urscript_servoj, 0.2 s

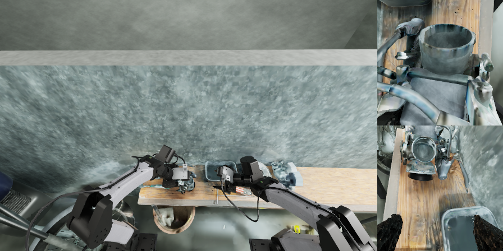R joints 27 77 36 -1 -38 -44, 256 -64 127, 25 81 -53, 96 -15 21, 74. L joints -27 84 56 -43 18 58, 256 124 100, 13 -42 -90, -99 -6 -12, 54. Camera -88 40 869, 68 5 -73, 4 -100 -2
servoj([0.4692, 1.3415, 0.6301, -0.0165, -0.6700, -0.7601]) # right
rq_move(54) # right
servoj([-0.4628, 1.4652, 0.9751, -0.7486, 0.3122, 1.0118]) # left
rq_move(108) # left

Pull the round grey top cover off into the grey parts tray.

rq_move(53) # right
servoj([-0.4698, 1.4660, 1.0022, -0.7469, 0.2690, 1.0020]) # left
rq_move(217) # left
